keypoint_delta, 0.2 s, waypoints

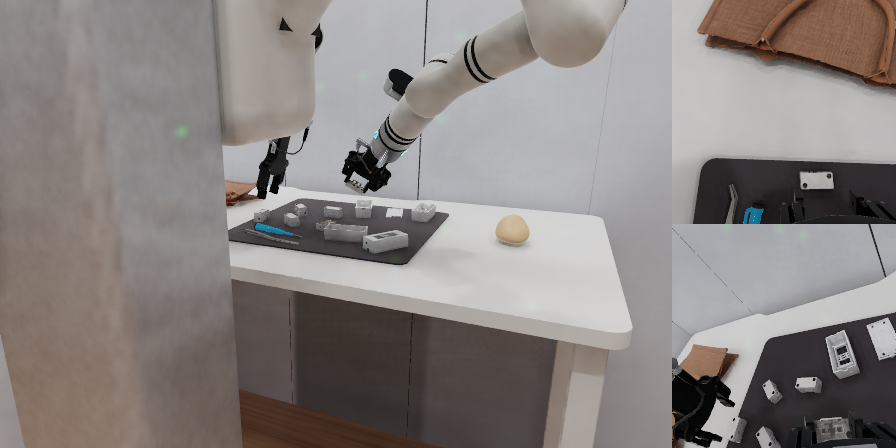R 43 187 942, -30 59 75, 86 50 -6, 35. L -146 222 1032, -26 96 10, 36 0 93, 49. Camera 295, 0 28 96, 100 0 0

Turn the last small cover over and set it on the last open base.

R510495494495475508475479510 L501478496528506487528507497
